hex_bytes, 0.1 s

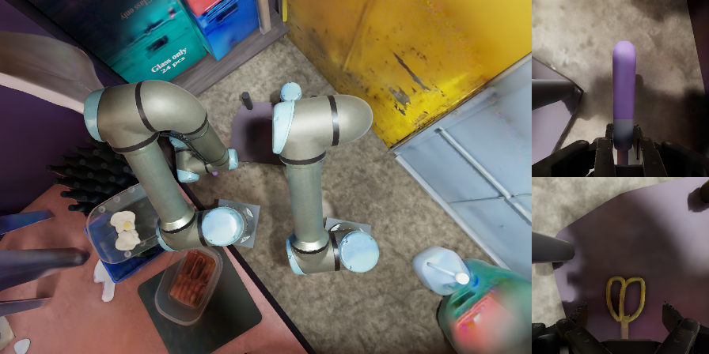R 8 1284 415, 0 100 0, -32 0 -95, 87. L -383 1258 257, 1 100 0, -91 1 -42, 26. Camera 1391, -8 99 11, 100 9 0

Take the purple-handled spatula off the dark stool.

80080081380080080000E7F87FE814800800800FE9
